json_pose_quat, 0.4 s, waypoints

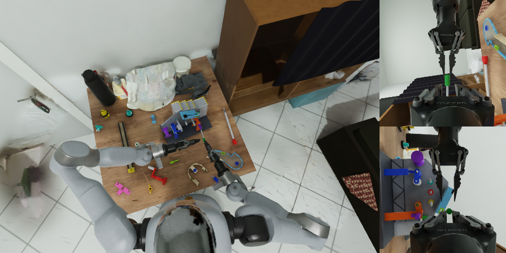R 388 -115 203, 89 43 13, -11 -8 99, 11. L 396 -78 206, 21 -98 -7, 11 10 -99, 28. Camera 78 -21 1264, 36 -2 -93, -8 -100 -1
{"right": {"position": [0.388, -0.115, 0.203], "rotation": [0.392, 0.355, 0.555, 0.642], "gripper": 0.011}, "left": {"position": [0.396, -0.078, 0.206], "rotation": [0.113, -0.030, 0.732, -0.672], "gripper": 0.028}}

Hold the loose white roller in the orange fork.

{"right": {"gripper": 0.000}, "left": {"position": [0.392, -0.055, 0.207]}}
